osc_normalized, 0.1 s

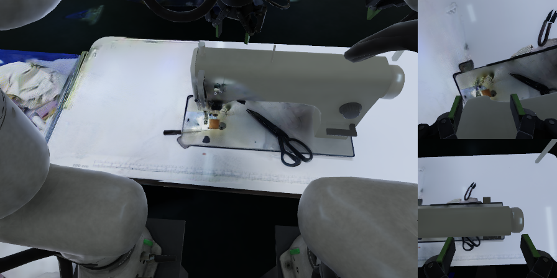R 351 -289 399, 48 -1 -88, -3 -100 0, 91. L 490 -9 232, 8 2 -100, -27 -96 -4, 70. Camera -105 0 723, 51 6 -86, 6 -100 -3

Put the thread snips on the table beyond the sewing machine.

[0.000, 0.000, 0.000, 0.000, 0.000, 0.000, -1.00, 0.012, -0.043, -0.029, 0.000, 0.012, -0.012, -0.55]
